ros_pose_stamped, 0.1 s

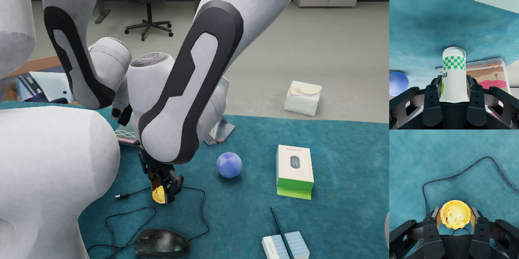R 274 148 28, -1 -1 -100, -65 -76 1, 44. L 523 147 59, 11 -81 -58, 99 13 0, 36. Camera -208 13 566, 80 10 -59, 12 -99 0
right_pose: {position: {x: 0.2743, y: 0.1484, z: 0.0278}, orientation: {x: 0.939, y: -0.345, z: -0.002, w: 0.005}}
right_gripper: {position: 0.0441}
left_pose: {position: {x: 0.5234, y: 0.1465, z: 0.0593}, orientation: {x: 0.586, y: 0.667, z: -0.303, w: 0.347}}
left_gripper: {position: 0.0358}

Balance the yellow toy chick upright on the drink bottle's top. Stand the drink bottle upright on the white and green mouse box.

right_pose: {position: {x: 0.2738, y: 0.1484, z: 0.0320}, orientation: {x: 0.939, y: -0.345, z: -0.002, w: 0.005}}
right_gripper: {position: 0.0042}
left_pose: {position: {x: 0.5234, y: 0.1465, z: 0.0593}, orientation: {x: 0.585, y: 0.667, z: -0.304, w: 0.347}}
left_gripper: {position: 0.0000}
